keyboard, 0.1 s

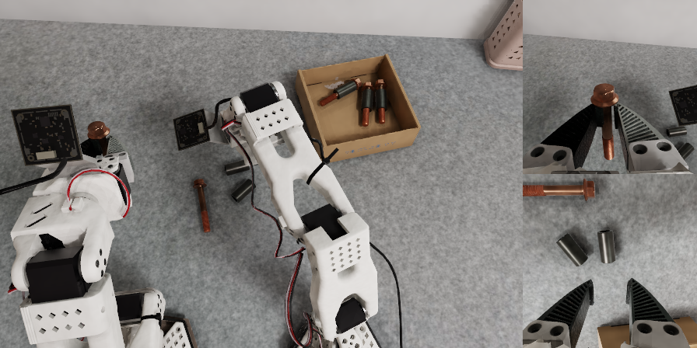R -5 480 251, -6 99 14, -20 -15 97, 29. L -139 343 180, -12 49 86, 99 0 14, 10. Camera 557, 2 92 40, 100 -2 0

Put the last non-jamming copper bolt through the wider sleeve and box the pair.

R> a1 f3 s1 L> x10
